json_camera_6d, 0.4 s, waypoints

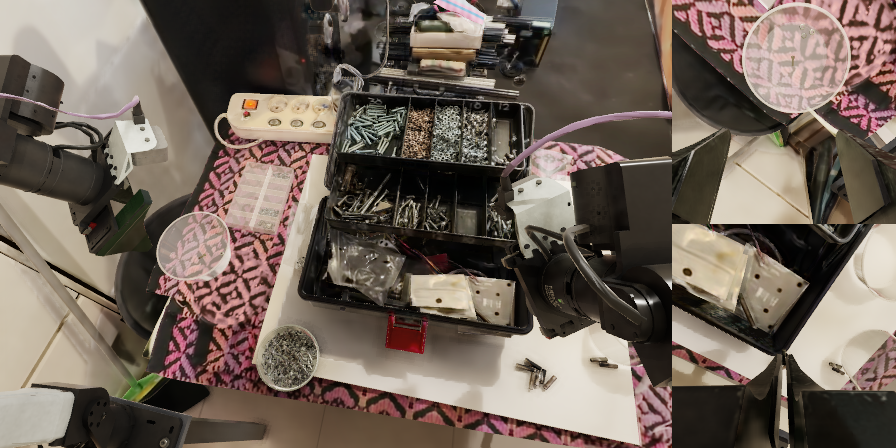R 238 94 482, -1 5 100, 91 -41 3, 4. L -286 -8 575, 47 22 85, 49 74 -46, 86. Camera 646, -11 -46 -88
{"right": {"position": [0.238, 0.094, 0.482], "rotation": [-0.408, -0.912, 0.037, 0.913, -0.407, 0.031], "gripper": 0.004}, "left": {"position": [-0.286, -0.008, 0.575], "rotation": [0.735, -0.633, -0.243, 0.487, 0.742, -0.460], "gripper": 0.086}}

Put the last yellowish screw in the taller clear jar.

{"right": {"position": [0.377, 0.098, 0.474], "rotation": [-0.183, -0.978, 0.103, 0.979, -0.191, -0.071], "gripper": 0.000}, "left": {"position": [-0.286, -0.008, 0.575], "rotation": [0.735, -0.633, -0.245, 0.486, 0.743, -0.460], "gripper": 0.087}}
